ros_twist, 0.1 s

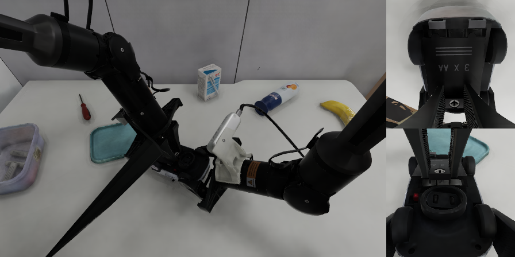R 244 -25 68, 46 74 -49, 87 -48 8, 80. L 265 22 96, -16 -40 -90, 87 -48 6, 18. Camera 3 -15 465, 66 -2 -75, -2 -100 1

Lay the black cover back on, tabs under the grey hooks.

right_twist: {linear: {x: 0.000, y: 0.000, z: 0.000}, angular: {x: 0.00, y: 0.00, z: 0.00}}
right_gripper: {position: 0.038}
left_twist: {linear: {x: 0.020, y: 0.005, z: 0.015}, angular: {x: 0.00, y: 0.00, z: 0.00}}
left_gripper: {position: 0.013}
